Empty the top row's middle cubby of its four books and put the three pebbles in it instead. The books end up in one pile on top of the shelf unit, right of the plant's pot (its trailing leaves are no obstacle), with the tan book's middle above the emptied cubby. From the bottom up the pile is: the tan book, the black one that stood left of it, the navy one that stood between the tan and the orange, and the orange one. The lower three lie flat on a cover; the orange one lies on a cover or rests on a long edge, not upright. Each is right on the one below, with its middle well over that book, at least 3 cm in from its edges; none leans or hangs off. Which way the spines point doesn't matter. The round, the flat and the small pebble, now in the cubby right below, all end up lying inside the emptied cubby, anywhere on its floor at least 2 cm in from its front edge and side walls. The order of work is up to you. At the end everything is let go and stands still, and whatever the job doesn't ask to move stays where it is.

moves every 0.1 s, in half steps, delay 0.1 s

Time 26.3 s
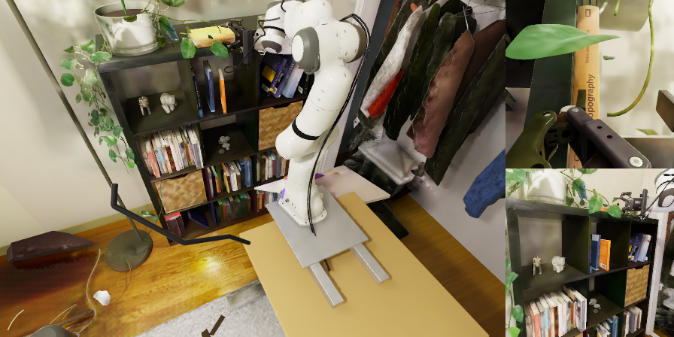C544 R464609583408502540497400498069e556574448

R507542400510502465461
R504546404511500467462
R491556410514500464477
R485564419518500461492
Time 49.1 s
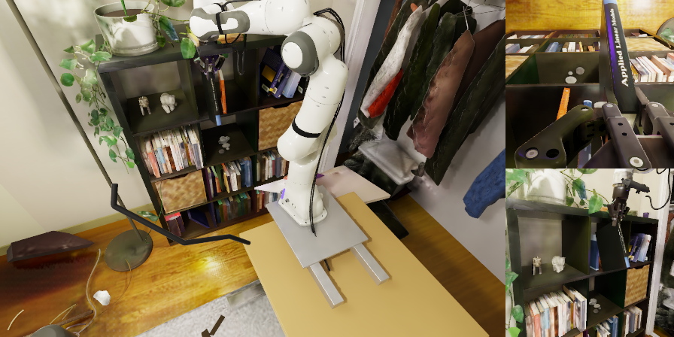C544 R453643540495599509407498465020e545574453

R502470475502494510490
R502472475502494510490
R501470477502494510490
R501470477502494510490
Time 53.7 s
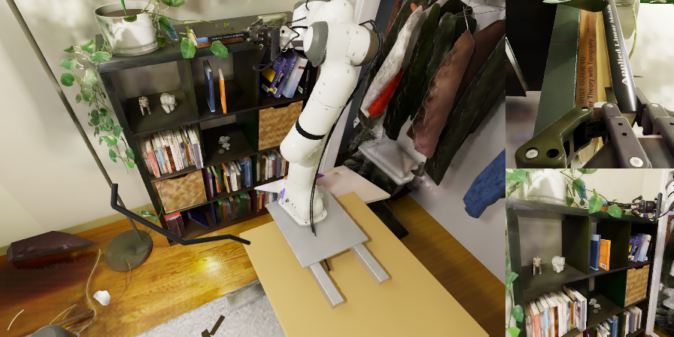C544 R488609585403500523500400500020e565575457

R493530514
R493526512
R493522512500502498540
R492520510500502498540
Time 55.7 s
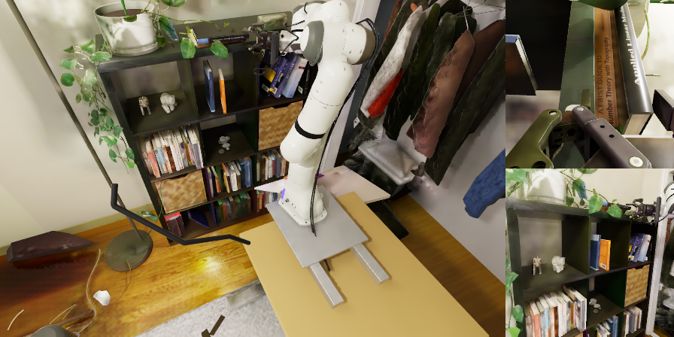C544 R489615584403501523499400500063e565576456

R467470395500508500500
R447470408502508500500
R437462422500514500500
R434456437500520500500
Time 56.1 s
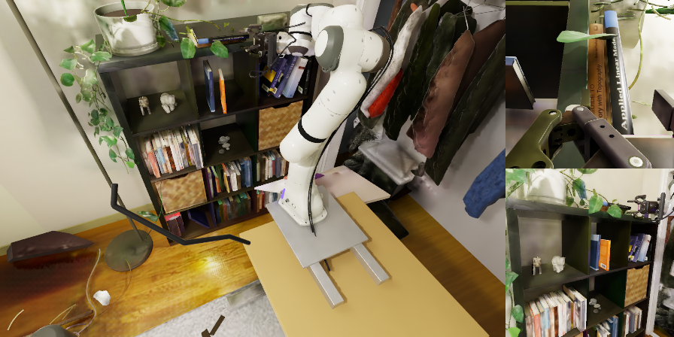C544 R482611574403500526500400500063e572576447

R438456445500522500500
R440458463500520500500
R446462482502518500500
R461476509502514500500
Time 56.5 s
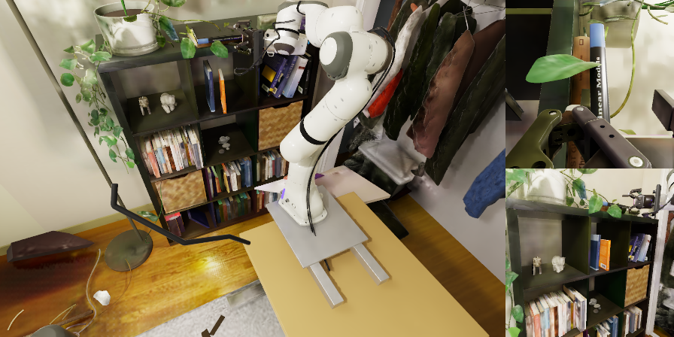C544 R470606570406500535500400501063e573577443

R474484531502510500500
R487490534501506498500
R490496544501506496500
R488498544501504496500
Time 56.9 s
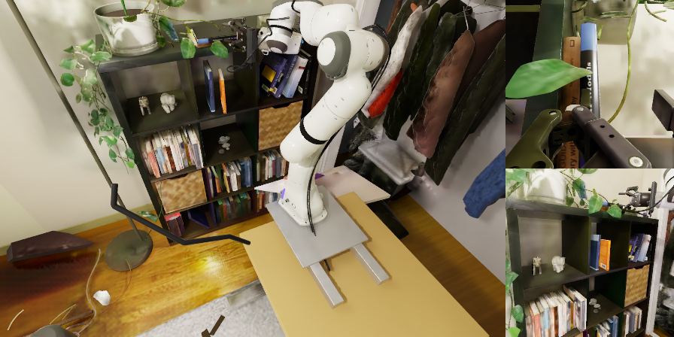C544 R467604573407499537501400501063e570576445

R488496544
R492496535
R494496534
R495496530
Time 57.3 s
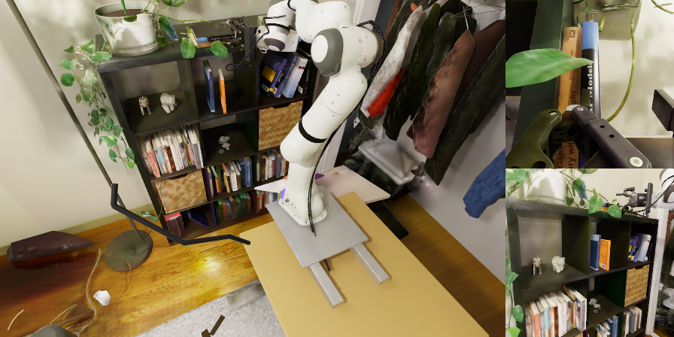C544 R465604577407500538500400501063e567575447

R495496530
R495496530
R495496530
R495498530
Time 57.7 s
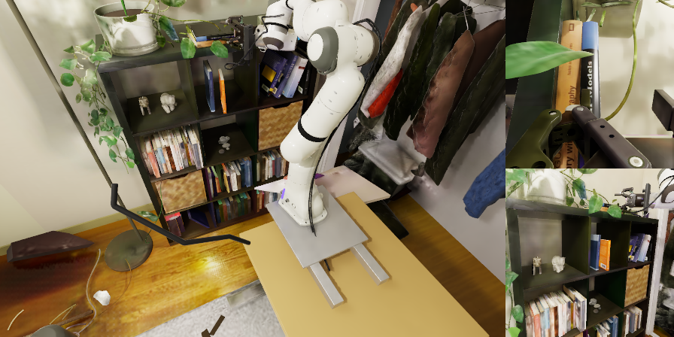C544 R464604580407500538500400500063e565575450

R496498526
R499498521
R500498516
R503496512
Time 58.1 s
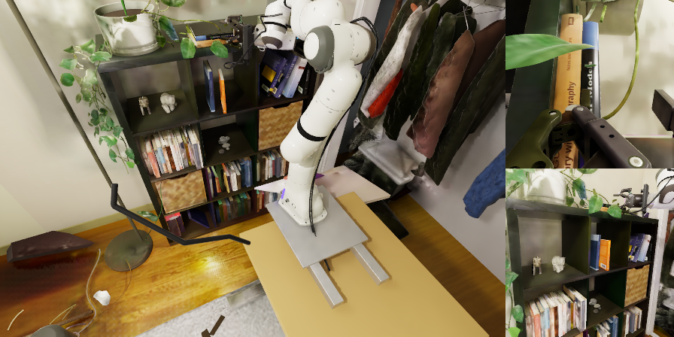C544 R463604582407500538500400500063e563575451

R502496510
R504496509
R504496509
R504496509
R504496509
R504496509
R504496509
R504498507
R503498505
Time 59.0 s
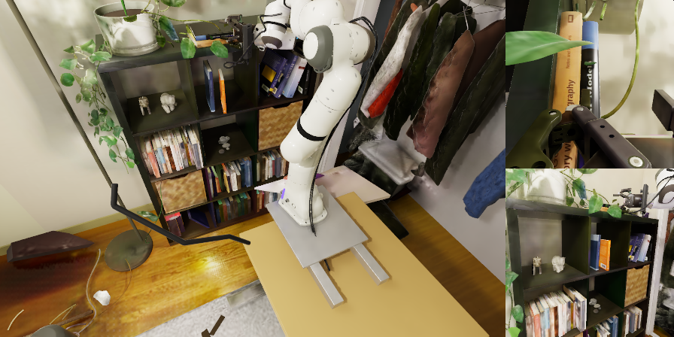C544 R463604582407500538500400500063e563575452

R503498503
hold
hold
hold
hold
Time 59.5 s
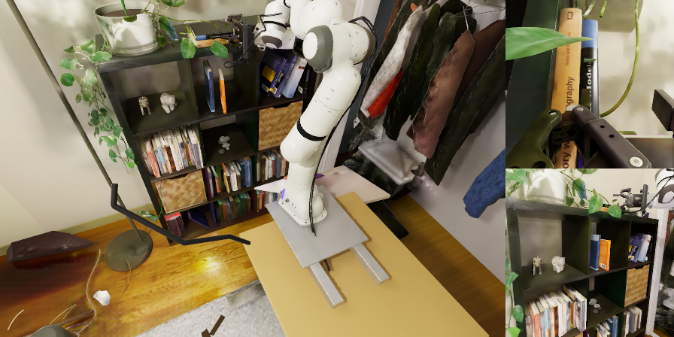C544 R463604583408500539500400500063e563575452

hold
hold
hold
R509500469503498487500
R521502442508494473500
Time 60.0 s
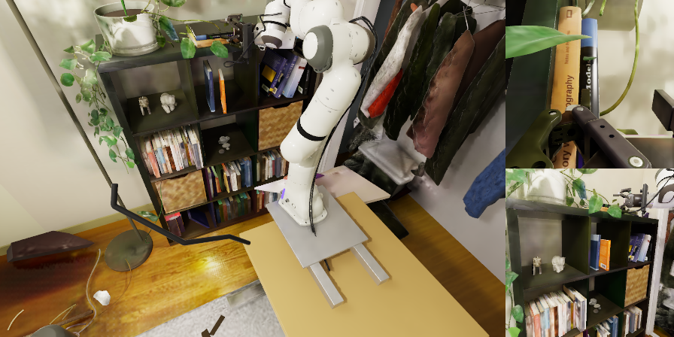C544 R463604583408501539499400501063e563575452

R525500430508492471500
R524502416511490467480
R524516410512488462480
R517542414512486454481
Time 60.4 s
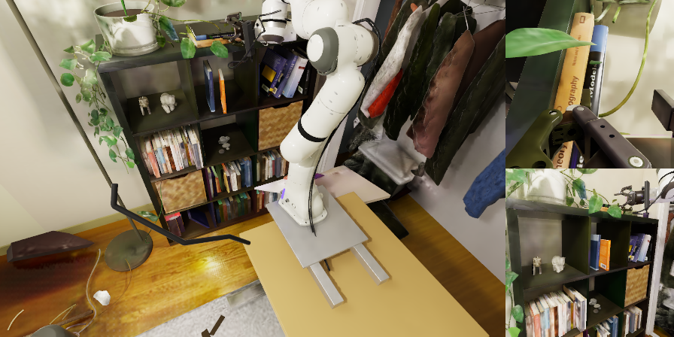C544 R465604578409516538482402496047e565575448

R508560422511484452500
R501570434513484450500
R499578443512484448500
R496580448512486446500
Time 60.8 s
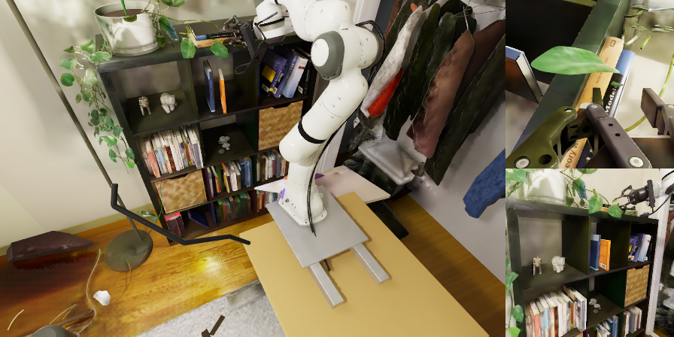C544 R465611572413535534459410488043e566575443

R497580451510486446500
R498582455510486446500
R499584459510486446500
R500588465511486444500
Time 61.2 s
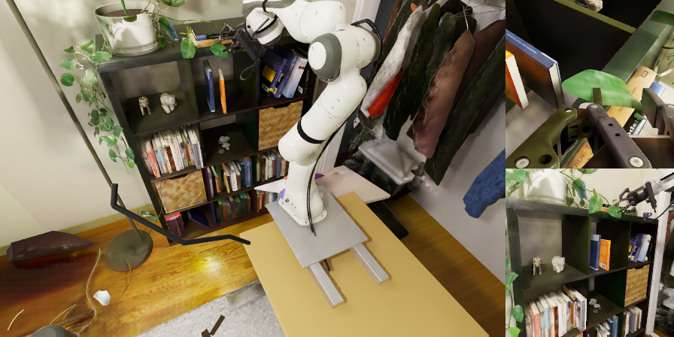C544 R462620567422554531439424480043e563575441

R499590467511488444500
R497592472511488444500
R496592476511490444500
R494594485513492443500
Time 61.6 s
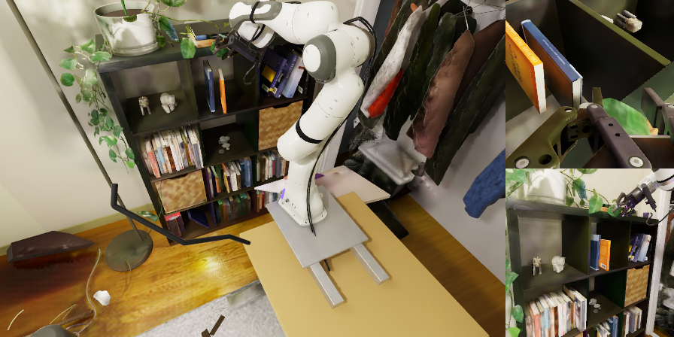C544 R460629563436570532423443471043e558574441

R493592496518494444500
R486592511522496445500
R481590525525498449500
R477588542528502452500
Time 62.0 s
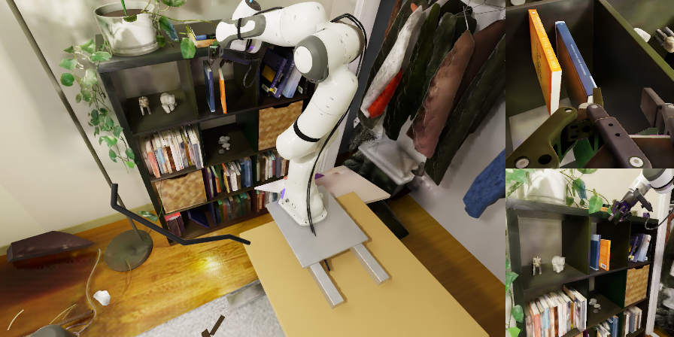C544 R456639564455580540412468465043e552574444

R475580553527504459500
R481566550521504468500
R487554548519504475500
R493546547517504477500
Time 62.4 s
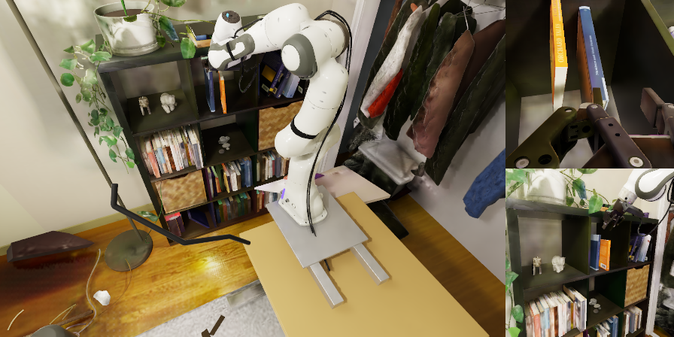C544 R449648570468579552408487464043e544574450

R497538542518504479500
R500536535516504482500
R504530526511502485500
R507526523510502489500
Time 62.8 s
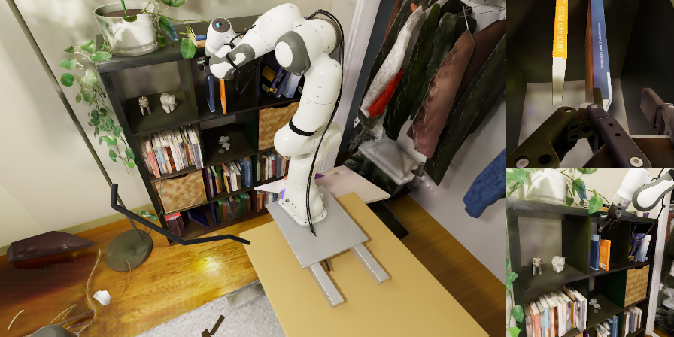C544 R446652576474576559407495465043e541575456

R511522522511502493500
R513522522513504495500
R515524521513504495500
R513526520513504495500
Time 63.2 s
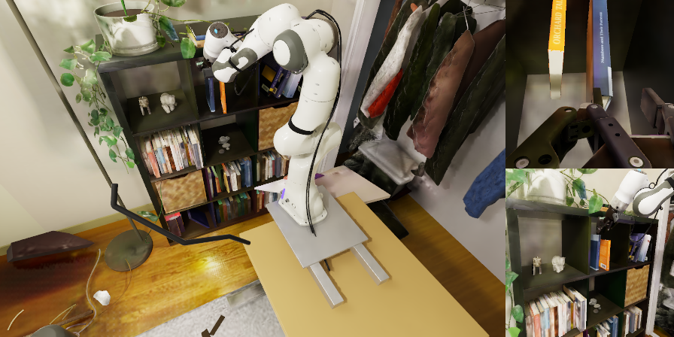C544 R445652578474572564406497465043e540575459

R514524517511502495500
R515520513507502494500
R517518510503502493500
R518514506502502491500
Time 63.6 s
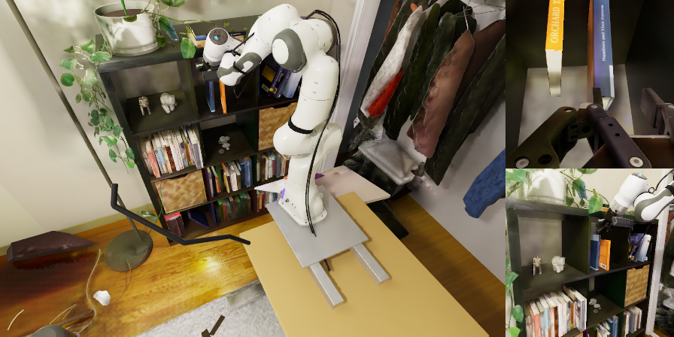C544 R445654580473569567406496466043e540576461

R519512504502500491500
R521514503502500491500
R521516503502502491500
R521516503502502491500
R521516503502502491500
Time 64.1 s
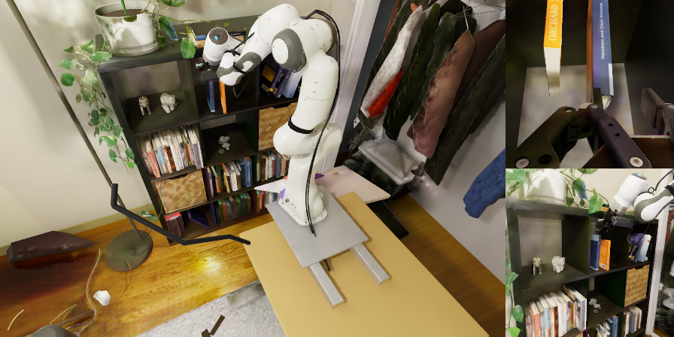C544 R444653580473569567406496466043e539576461

R523516503502500491500
R523516503502500491500
R521516503500502492500
R518516500500500492500
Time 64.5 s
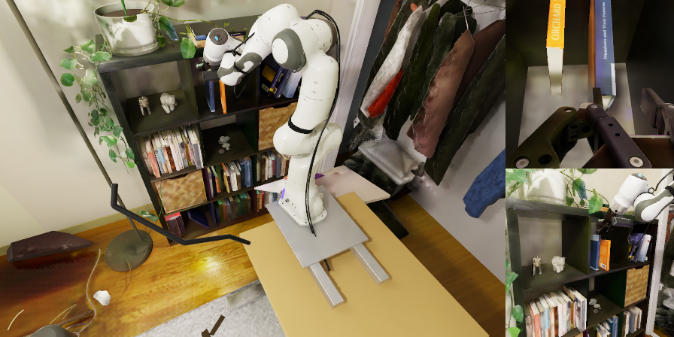C544 R445653581473569567406497466043e539576461

R516514498500500492500
R516514498500500492500
R516514498500500492500
R516514500500500492500
R518514500500500492500
R516514500500500492500
R516512498500500492500
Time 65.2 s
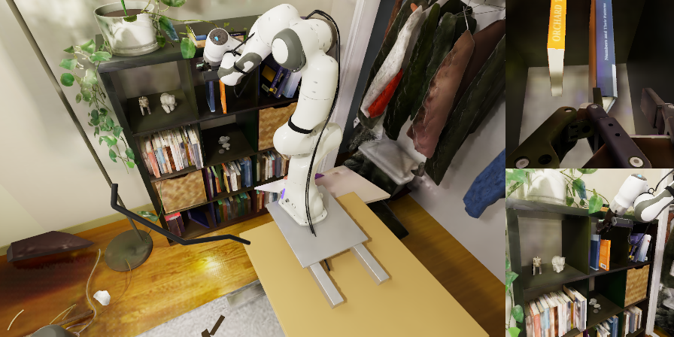C544 R445654581473569567406497466043e539576462

R516510498500500492500
R516510498501500494500
R516510498501500494500
R516510498501500494500
R516510496501500494500
R514510497501500494500
R514510497501500494500
R514508497501500494500
R514508497501500494500
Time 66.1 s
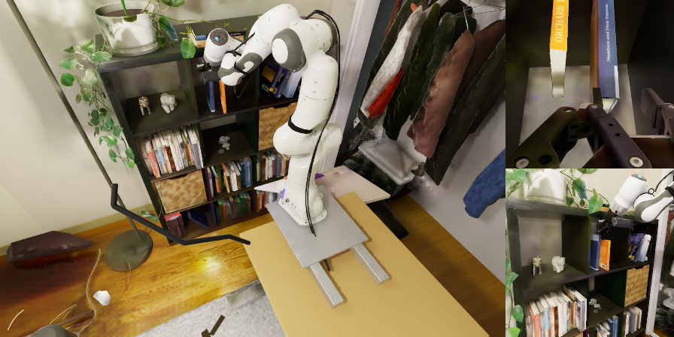C544 R445654581474569567406498466043e539576462

R513510503501500494500
R515512511501500494500
R512520518501502494500
R507526523
R499532529
R492534535
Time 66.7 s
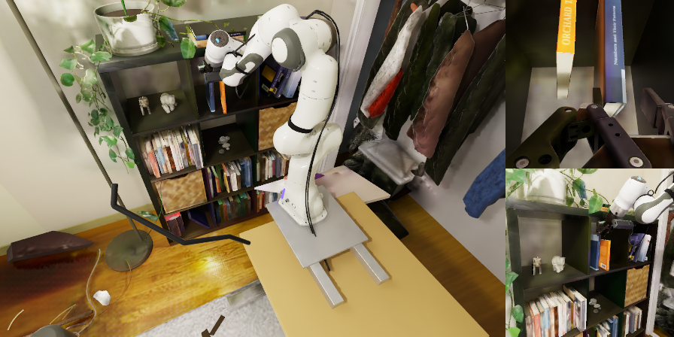C544 R447657583475569568406500466043e539576465

R487540540
R484542547
R485538542
R489532540
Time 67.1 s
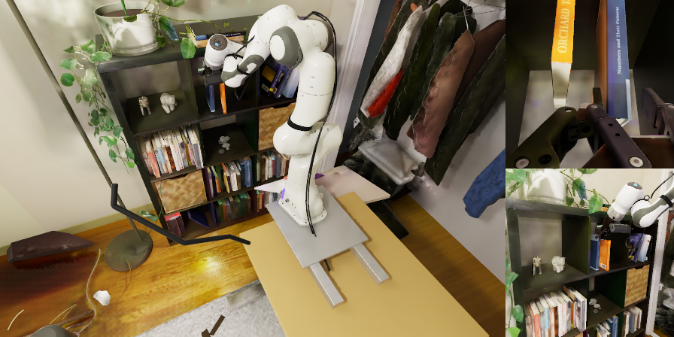C544 R445663588475569568406500466043e538578471

R494518528
R500508518
R502502510501502498460
R505498505501502498460
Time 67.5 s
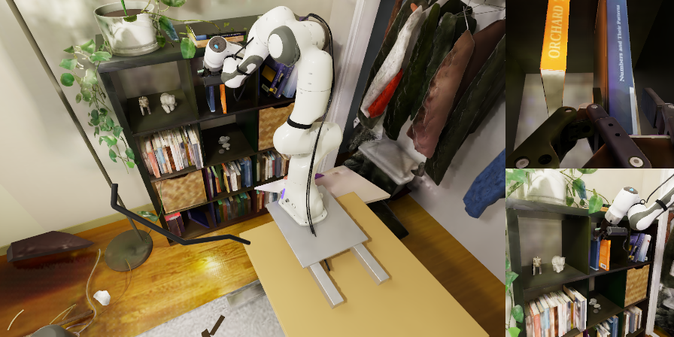C544 R443665590474570567406499466042e538580476

R507498504501502498460
R507500503501502498473
R507500503501502498475
R507500503501502498475
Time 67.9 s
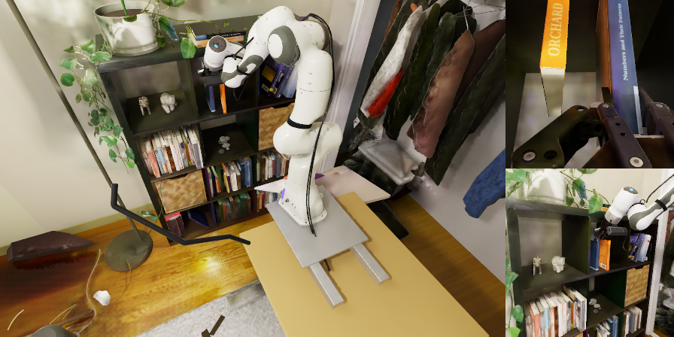C544 R443665591474570567406499466026e537580476

R507500503501502498475
R507500503
R507500503
R507500503
R507500503
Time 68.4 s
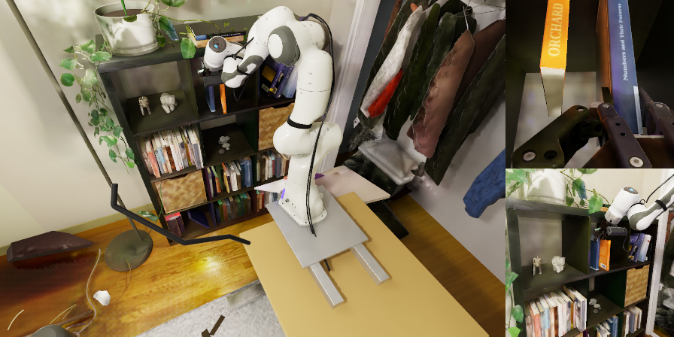C544 R443665591475570567406499466026e537580476

R510492491495502497490
R513486478489500496490
R520474452478498493490
R523462423471494488490
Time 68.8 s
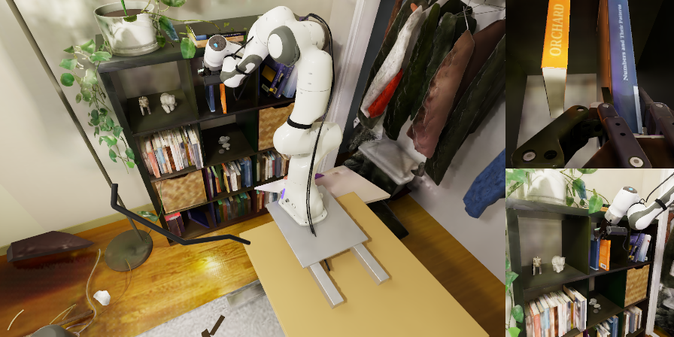C544 R444665591475572565406498467026e537580476

R519462424479494490490
R500500500500500500490
R500500500500500500490
hold
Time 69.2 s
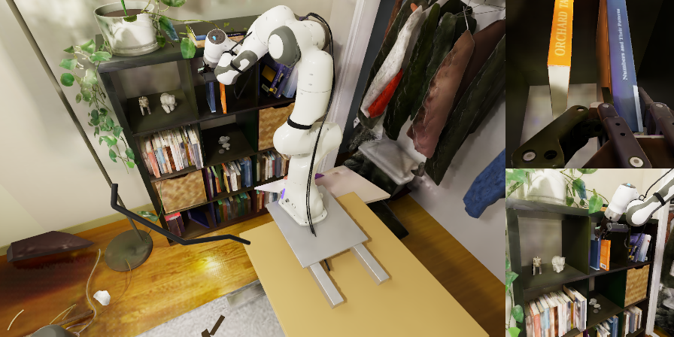C544 R445664589477576561405498468026e537579474

hold
hold
hold
R506498480
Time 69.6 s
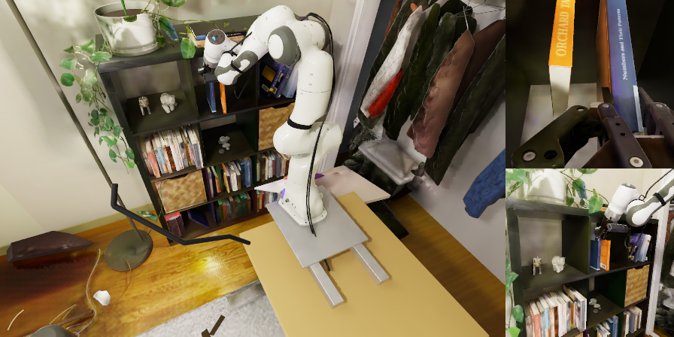C544 R445665589478576561405499468026e537579474

R511498460502498500490
R516494445501496498490
R521488431500496498490
R526474412489494498490
R529462395481494496490
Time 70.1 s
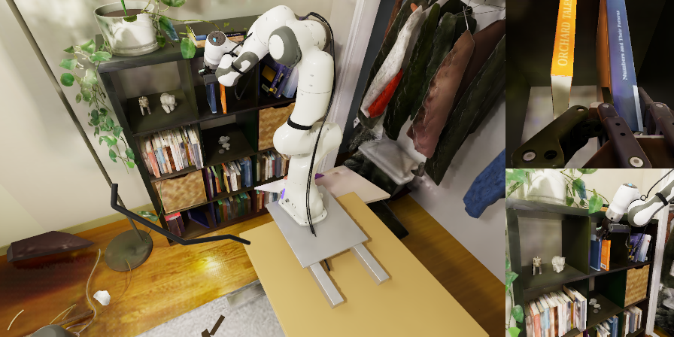C544 R446665585478577560406498467026e538578470

R524462410485492495490
R526452408479494490490
R527446405473494488490
R523448423475494489490
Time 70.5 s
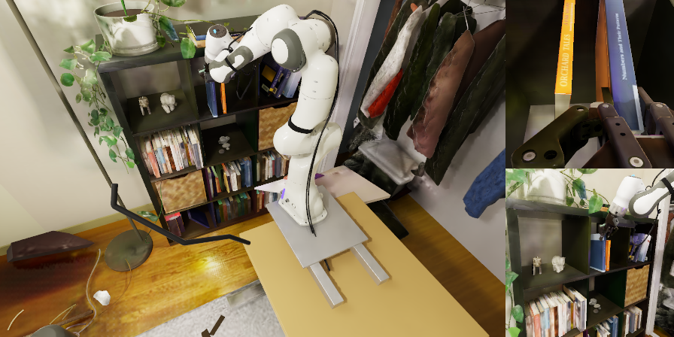C544 R449662573480585549406497466026e539576460

R524438418471492488490
R521430415465492490490
R528414399465492492490
R532400384470492493490
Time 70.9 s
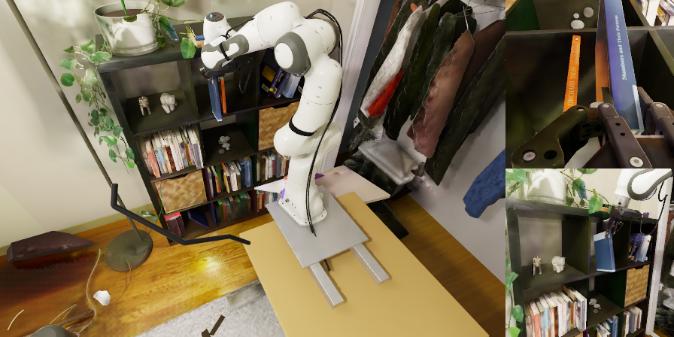C544 R454657561488594532406499467026e541575452

R527406395481492498490
R520420411490492502490
R513440431495492505490
R510456448497490505490
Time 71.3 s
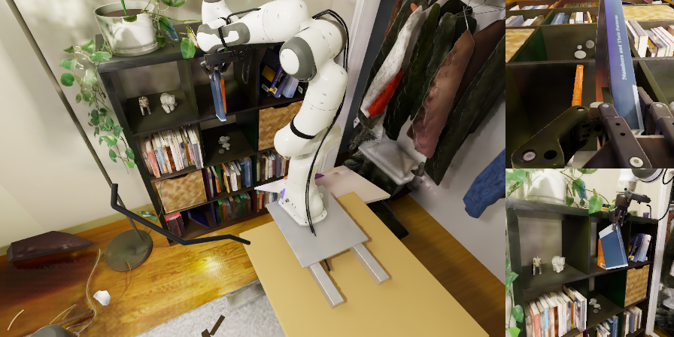C544 R458646548492597524405500467026e544574445

R508470457497490505490
R506474464497492507490
R504476466497492507490
R504474466497492507490
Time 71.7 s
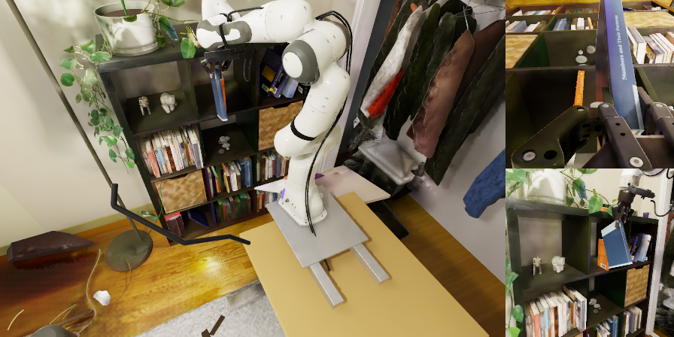C544 R460645545493597523406501467026e545574442

R504472464497492507490
R504470464498490509490
R501472469498490509490
R500476473500490508490
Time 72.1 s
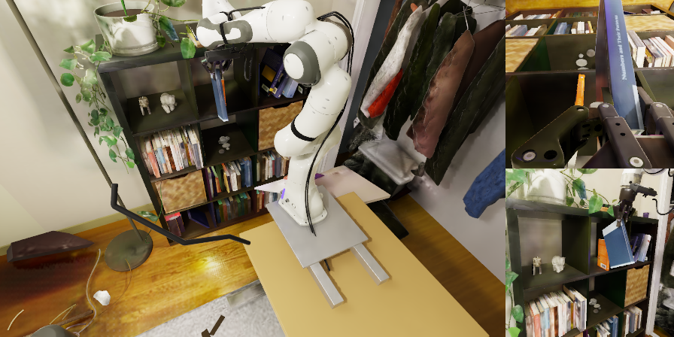C544 R461643543493597522406500467026e546574440

R499480478500492508490
R495482479500492508490
R495484481500492508490
R495482481500492508490
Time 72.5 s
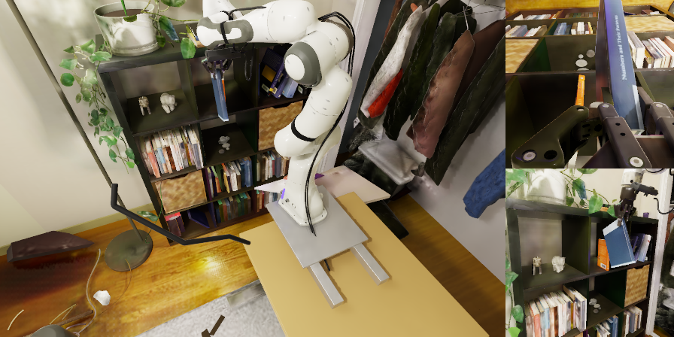C544 R461643542493597522406501467026e546575439

R495482481500492508490
R493482481500492508490
R493482481500492508490
R493482481500492508490
R493482481500492508490
R493482481500492508490
R496482484499492506490
R502486489501494504490
R503494493
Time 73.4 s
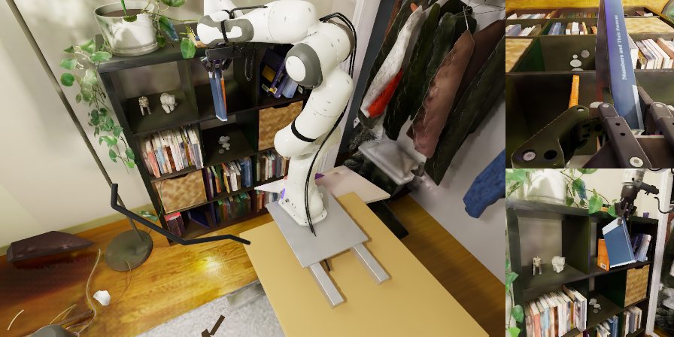C544 R460641540490597521407498464026e547575437

hold
hold
hold
hold
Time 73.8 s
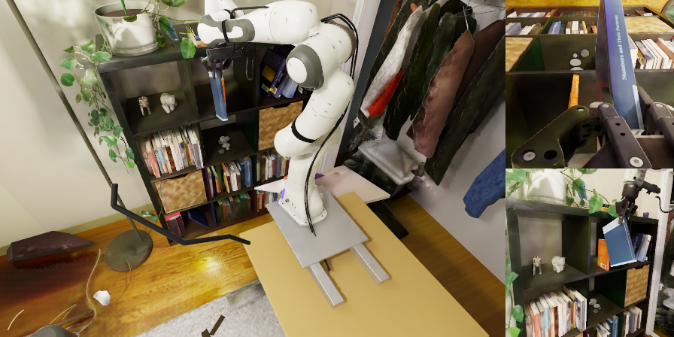C544 R461641540490597521407498464026e547575436

hold
hold
hold
hold
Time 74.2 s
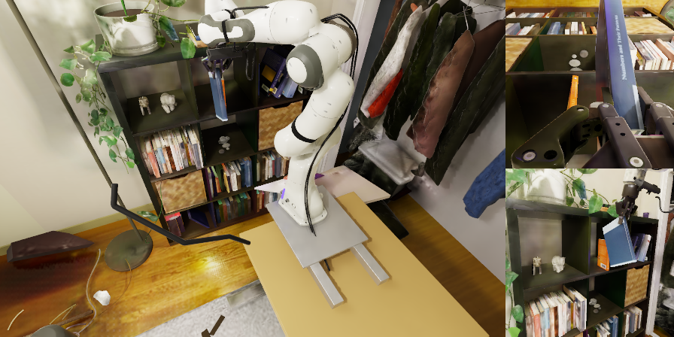C544 R461641540489597521407497464026e548575435

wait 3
R515474478493498516490
R532448453489498531490
R547424446485498542490
R559410445484500547490
R555408456484500547490
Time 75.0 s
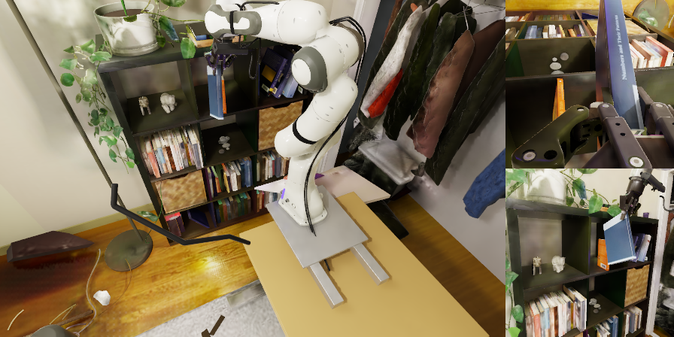C544 R464632535470595513410477463026e553576430

R546412469483500549490
R534420486480500548490
R524426496478500548490
R520430506477500549490
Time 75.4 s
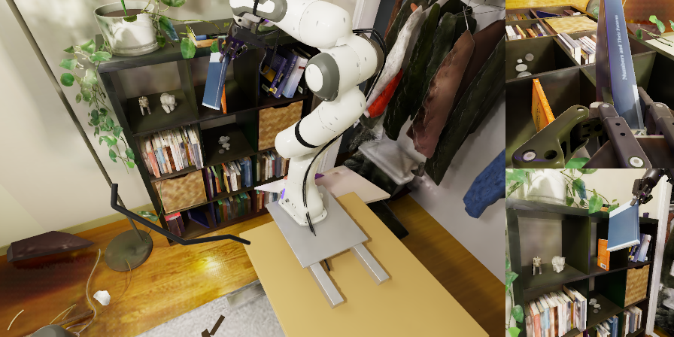C544 R471619532449586507418454465026e561578424

R518430508477500549490
R519432512477502549490
R522430513479502550490
R523434517479504550490
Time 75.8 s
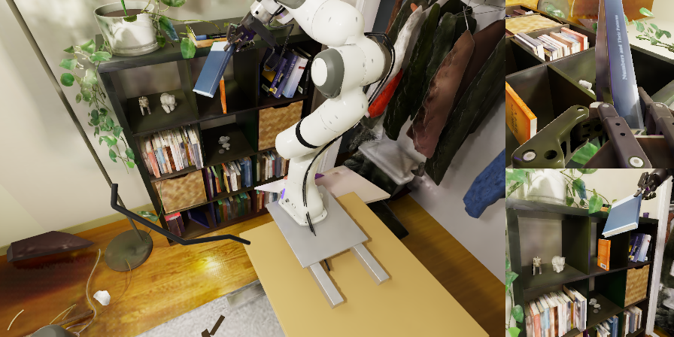C544 R476608536426568499435429473026e566578425

R523438517479504550490
R525442519479506550490
R523448519479506552490
R524450523479508552490
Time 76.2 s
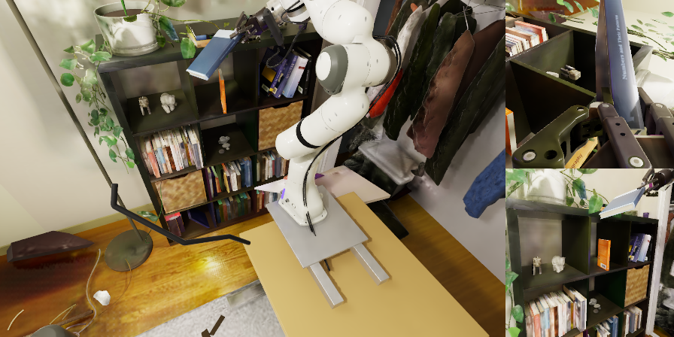C544 R481600540413549497453414480026e570579427

R522454526479508552490
R522458532479512550490
R521462538481514550490
R521474553482522545490
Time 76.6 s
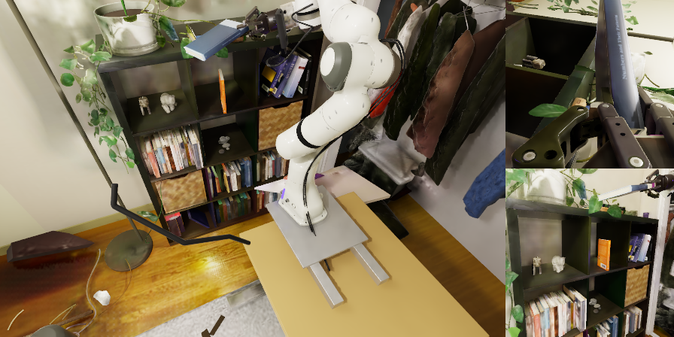C544 R487593546402521501479403490026e573579428

R517484566483528543490
R509498580485532534490
R498506589488532527490
R491510586489528521490
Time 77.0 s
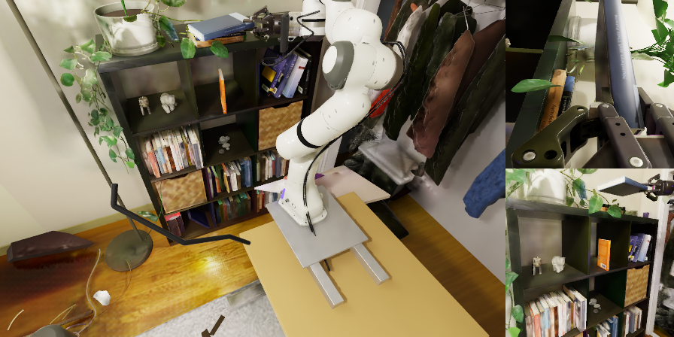C544 R492591557401501517498400497026e574579429

R480514591493524512490
R471518595495520505490
R467520602496520501490
R466510584498514499490
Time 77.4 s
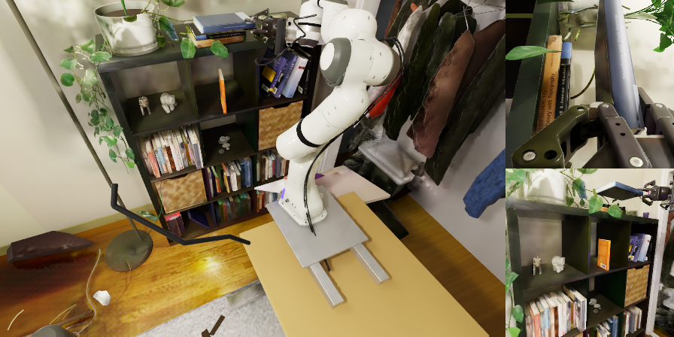C544 R492595569405497530503400499026e572578433

R461512587500510498490
R457516588500508498490
R460512573
R461524563
